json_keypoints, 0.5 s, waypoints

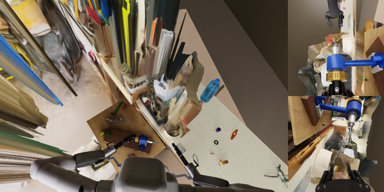R 274 -182 90, 84 53 -12, 1 21 98, 33. L 318 87 99, 58 -81 -1, -1 1 -100, 24. Camera 37 12 1202, 47 2 -88, 5 -100 1
{"right": {"points": [173.5, -245.9, 104.0, 273.9, -187.6, 63.5, 274.3, -176.5, 115.8]}, "left": {"points": [247.7, 184.2, 100.2, 317.8, 86.9, 77.4, 318.0, 86.7, 121.4]}}

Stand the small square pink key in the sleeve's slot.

{"right": {"points": [180.1, -269.2, 108.7, 282.0, -218.0, 66.8, 285.1, -208.3, 102.8]}, "left": {"points": [247.9, 184.3, 100.3, 318.0, 86.9, 89.4, 318.1, 86.8, 109.4]}}
